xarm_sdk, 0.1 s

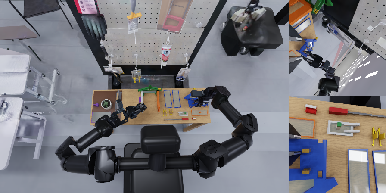R 394 -383 137, -19 24 -95, 98 4 -18, 22. L 345 50 300, 44 -89 -9, -68 -40 62, 27. Camera 63 48 1354, 32 -1 -95, -3 -100 0
right.set_servo_cartesian([394.0, -382.7, 137.4, -169.2, -14.3, 89.8])
right.set_gripper_position(175)
left.set_servo_cartesian([344.9, 50.0, 299.9, 98.6, -51.5, 19.6])
left.set_gripper_position(214)

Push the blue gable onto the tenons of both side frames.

right.set_servo_cartesian([393.4, -372.9, 155.6, -171.8, -14.7, 92.4])
right.set_gripper_position(0)
left.set_servo_cartesian([344.8, 50.1, 299.8, 98.6, -51.4, 19.5])
left.set_gripper_position(223)
